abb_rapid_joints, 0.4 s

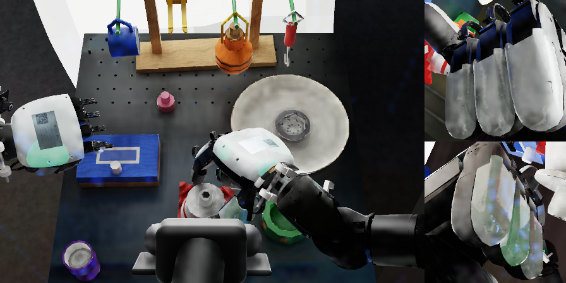R joints -32 -62 32 65 38 -103, 326 16 102, -19 71 -68, -97 -26 0, 54, tips 20 107 78, 24 30 86, 22 75 6, 41 72 -3, 58 70 -12. L joints 55 -45 74 46 -71 43, 412 203 84, -4 -37 -93, 26 -90 34, 10, tips 28 -89 75, 30 -56 80, 13 -78 8, 31 -76 -3, 47 -74 -13. Camera 3 0 859, 48 1 -87, 0 -100 -1
T_ROB_R: MoveAbsJ [-31.8,-61.6,31.9,65.4,38.1,-102.9], vmax, fine, tool0;
T_ROB_R: g_MoveTo 53.7;
T_ROB_R: Set_thumb [20.1,107.2,77.6];
T_ROB_R: Set_index [24.2,30.4,86.3];
T_ROB_R: Set_middle [22.0,75.0,6.2];
T_ROB_R: Set_ring [40.8,71.8,-3.4];
T_ROB_R: Set_little [58.2,70.2,-12.3];
T_ROB_L: MoveAbsJ [54.9,-45.4,73.6,46.5,-71.2,42.7], vmax, fine, tool0;
T_ROB_L: g_MoveTo 10.2;
T_ROB_L: Set_thumb [28.3,-89.1,74.7];
T_ROB_L: Set_index [29.6,-56.1,80.4];
T_ROB_L: Set_middle [13.3,-78.3,7.6];
T_ROB_L: Set_ring [31.4,-75.9,-3.4];
T_ROB_L: Set_little [46.8,-74.3,-13.5];

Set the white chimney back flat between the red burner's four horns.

T_ROB_R: MoveAbsJ [-32.6,-62.1,32.1,64.4,38.7,-102.2], vmax, fine, tool0;
T_ROB_R: g_MoveTo 80.0;
T_ROB_R: Set_thumb [19.3,112.2,77.9];
T_ROB_R: Set_index [23.3,25.0,87.0];
T_ROB_R: Set_middle [22.1,75.0,6.3];
T_ROB_L: g_MoveTo 7.4;
T_ROB_L: Set_thumb [28.3,-89.2,74.8];
T_ROB_L: Set_index [29.6,-55.4,80.8];
T_ROB_L: Set_middle [13.3,-78.3,7.7];
